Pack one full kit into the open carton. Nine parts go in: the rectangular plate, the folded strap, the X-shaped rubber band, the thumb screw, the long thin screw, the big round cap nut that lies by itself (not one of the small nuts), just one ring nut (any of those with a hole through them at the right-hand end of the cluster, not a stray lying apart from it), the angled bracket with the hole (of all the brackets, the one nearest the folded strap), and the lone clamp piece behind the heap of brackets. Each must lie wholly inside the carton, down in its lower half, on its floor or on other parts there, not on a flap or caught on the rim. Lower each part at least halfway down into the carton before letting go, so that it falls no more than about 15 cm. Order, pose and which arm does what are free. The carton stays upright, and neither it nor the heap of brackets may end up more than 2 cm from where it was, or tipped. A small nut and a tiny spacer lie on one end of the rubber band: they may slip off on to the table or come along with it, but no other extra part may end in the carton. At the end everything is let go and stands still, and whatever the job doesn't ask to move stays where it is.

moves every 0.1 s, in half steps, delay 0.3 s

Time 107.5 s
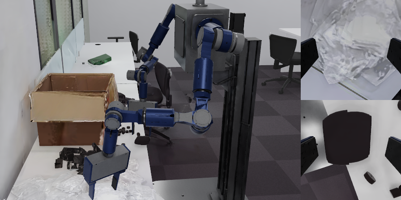C520 R490710677495598483403499524085e502628761 L458692521483597519578501562087e543618513 E500543

R500520496
R500516496
R498514498
R500512498
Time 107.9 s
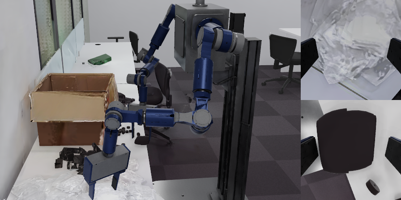C520 R490715676495598483403499524085e503629759 L458692521483597519578501562087e543618513 E500543

R500506498500498500495
R500502498500498500495
R500500500500500500490
R500500500500500500490
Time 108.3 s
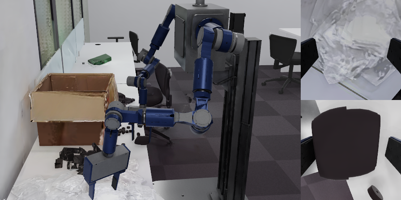C520 R489718676495598483403499523084e504629758 L458692521483597519578501562087e543618513 E500543

R500500500500500500490
R500500500500500500490
R500502500500500500490
R500502500500500500490
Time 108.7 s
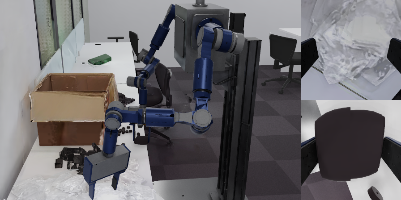C520 R490718676496599483403499523072e504629758 L458692521483597519578501562087e543618513 E500543

R500500500500500500490
R500500500500500500490
R500500500500500500490
R500500500500500500495
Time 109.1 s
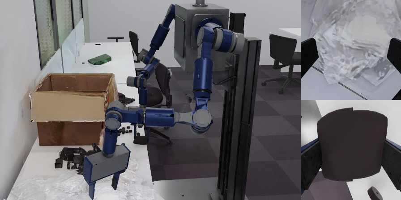C520 R489718676496598483403499523060e504629758 L458692521483597519578501562087e543618513 E500543

R500500500500500500495
R500488502500500500495
R502478504500500500505
R502478504
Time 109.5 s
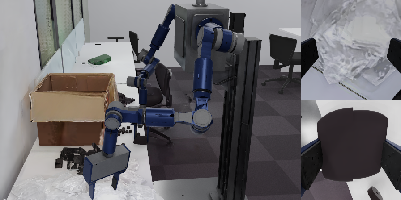C520 R489718676496598483403499523059e504629758 L458692521483597519578501562087e543618513 E500543

R499478506
R499474506
R502472504
R502472504
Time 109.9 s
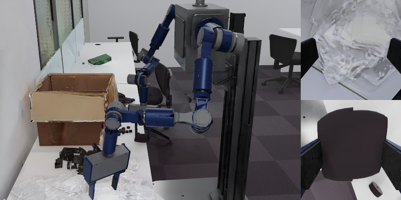C520 R491714676496598483402500522059e504629759 L458692521483597519578501562087e543618513 E500543

R500482504
R500494502
hold
hold
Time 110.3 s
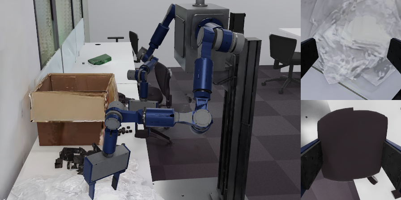C520 R491709677496598483402500522059e502628761 L458692521483597519578501562087e543618513 E500543

hold
R494488495500504500500e496498498
R483452486496514498500e485490492
R470406477494524495500e471480489
R465366474493530493500e458470481
R466334476491532495500e450462478
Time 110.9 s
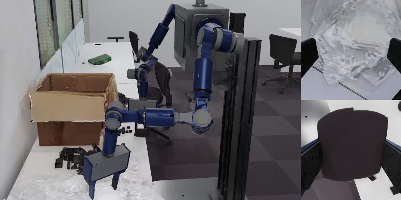C520 R490706677496599483403501525059e501627760 L458692521483597519578501562087e543618513 E500543

R473320489492532497500e446454476
R483320506494530499500e447448474
R492330521494526503500e450446476
R498354534497522506500e456448479
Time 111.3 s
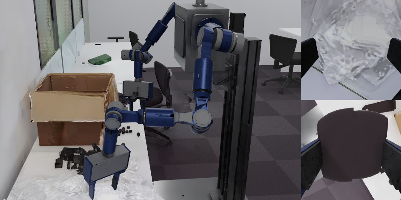C520 R484676673496598479412506546059e492620757 L459692521483597519578501562087e543618513 E500543

R500382540499520508500e464452480
R500414536499514508500e473462487
R499452524499506506500e485478492
R499482510e494492495
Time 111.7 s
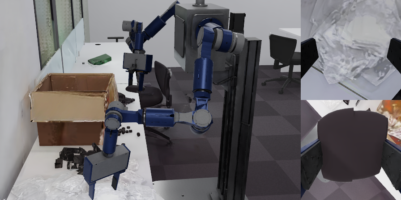C520 R482643678490597478422506563059e482610752 L459692521483597519578501562087e543618513 E500543

hold
hold
hold
hold
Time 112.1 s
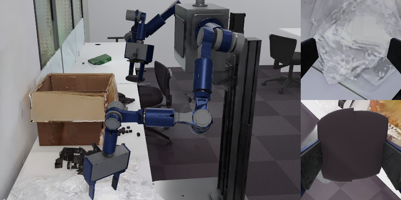C520 R482634682485596478425504566059e479605751 L459692521483597519578501562087e543618513 E500543

R470498497498508502500e498498502
R392488498494530503500e494492517
R301476518489554509500e490482535
R239470563487568513500e488476549
R232468613490568515500e490474553
R280472634494558513500e491476545
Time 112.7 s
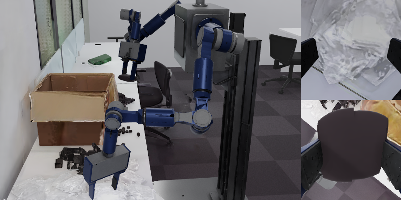C520 R467632681480595477436505577059e479604753 L459692521483597519578501562087e543618513 E500543

R364482603497538508500e495484530
R448494547500516504500e499494512
R491500509
hold
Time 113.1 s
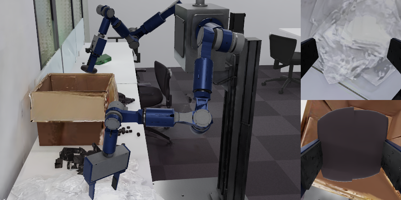C520 R418626703462591484475507597059e477600762 L459692521483597519578501562087e543618513 E500543

hold
hold
R492510497e502506496
R473542491496504498500e510522485
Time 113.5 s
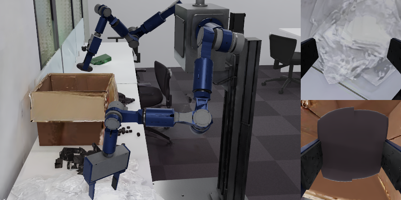C520 R414626706460591486478506597059e477599763 L458692521483597519578501562087e543618513 E500543

R451586486492510495500e519546472
R445630488492514495500e532562461
R452668497497514494500e543572455
R473696507501512490500e552574451
R501706512505510489500e556568452
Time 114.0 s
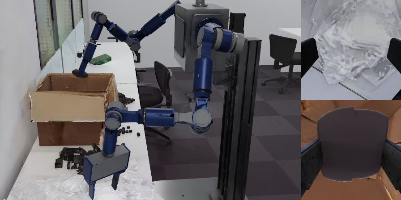C520 R406638704460591484483510598059e479605759 L458692521483597519578501562087e543618513 E500543

R525694515509506489500e553558458
R537656512509502491500e546544469
R528594505505500494500e528526481
R514540502e513512493
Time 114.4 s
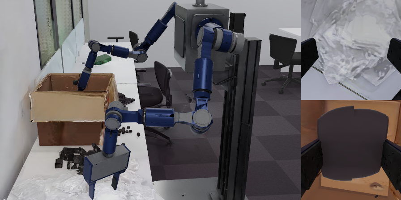C520 R402678706465593490492508599059e489618750 L458692521483597519578501562087e543618513 E500543

R502506500
hold
hold
hold
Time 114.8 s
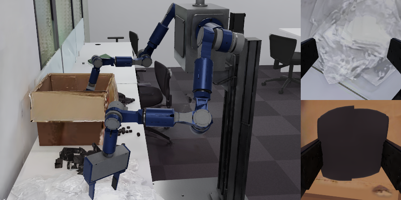C520 R407695708469595493493505600059e494624746 L458692521483597519578501562087e543618513 E500543

hold
R500500500500500500527
R500500500500500500527
R500500500500500500510
hold
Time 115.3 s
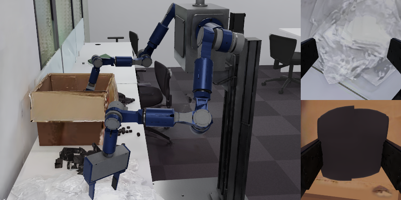C520 R407695708469595493493505600067e494624746 L458692521483597519578501562087e543618513 E500543

hold
hold
hold
hold
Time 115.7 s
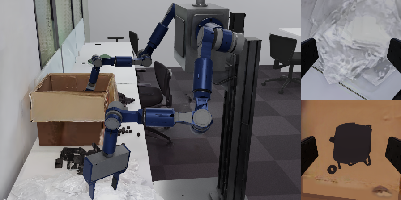C520 R407695708469595493493505600085e494624746 L458692521483597519578501562087e543618513 E500543

hold
hold
hold
R494484495500502502500e496496502
